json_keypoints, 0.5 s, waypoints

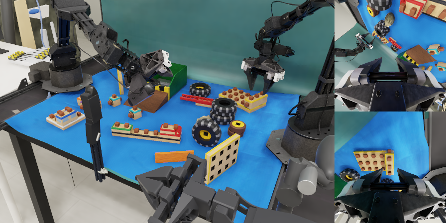R 214 -276 79, -1 1 -100, -40 -91 0, 46. L -69 -42 180, 76 -29 -58, -19 76 -62, 47. Camera -777 -448 546, 75 42 -51, 49 -87 0
{"right": {"points": [214.2, -276.8, 199.2, 227.0, -245.7, 79.3, 200.1, -306.5, 79.1]}, "left": {"points": [-160.1, -7.4, 249.3, -75.0, -16.2, 158.7, -62.3, -67.2, 200.5]}}

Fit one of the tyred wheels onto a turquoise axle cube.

{"right": {"points": [214.0, -276.5, 199.1, 226.9, -245.3, 79.2, 199.8, -306.5, 79.0]}, "left": {"points": [-119.9, -59.9, 241.3, -110.7, -99.3, 123.4, -52.8, -117.7, 153.5]}}
